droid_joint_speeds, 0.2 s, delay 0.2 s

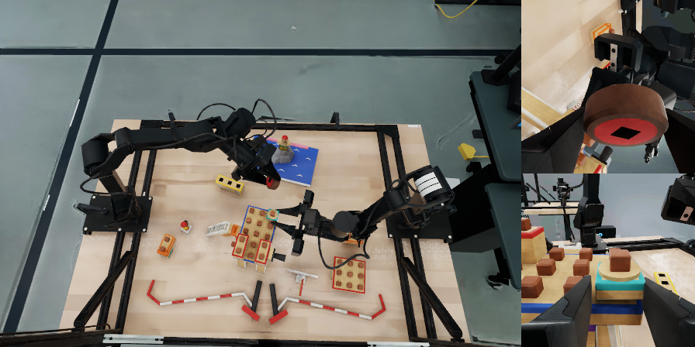R joints 17 107 28 77 30 -1, -36 -27 153, 24 97 -2, 97 -24 2, 31. L joints 22 98 74 -18 44 -67, 50 -6 225, -45 -75 -48, -11 -49 86, 52. Camera -307 13 1034, 42 1 -91, 2 -100 0

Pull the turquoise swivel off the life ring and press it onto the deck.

[0.01, 0.00, 0.00, 0.03, 0.00, -0.01, 0.46, 0.00, 0.00, 0.00, 0.00, 0.00, 0.00, 0.86]
